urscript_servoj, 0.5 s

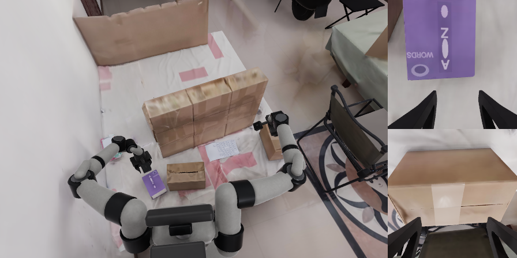R joints -46 66 -37 -75 -29 -5 -76, 485 -520 206, 6 -26 -96, 100 3 6, 72. L joints -62 50 -75 -79 -11 -44 -76, 359 217 113, -36 -3 -93, -42 90 14, 45. Camera -116 -43 1228, 54 -3 -84, -9 -100 -2
servoj([-0.8094, 1.1451, -0.6402, -1.3057, -0.5037, -0.0795, -1.3186]) # right
rq_move(50) # right
servoj([-1.0768, 0.8648, -1.3139, -1.3815, -0.1985, -0.7658, -1.3269]) # left
rq_move(128) # left

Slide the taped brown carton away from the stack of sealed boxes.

servoj([-0.7178, 1.1625, -0.5332, -1.3808, -0.5435, -0.0656, -1.3625]) # right
rq_move(51) # right
rq_move(127) # left
